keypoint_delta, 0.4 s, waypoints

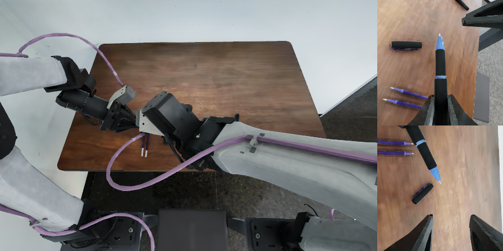R -62 430 245, -30 67 68, 13 -68 72, 35. L -172 461 238, 78 61 -12, 23 -46 -86, 12. Camera 555, -2 90 44, 100 3 0

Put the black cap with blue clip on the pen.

R482507531530531458561551474 L457499452506498569502490542
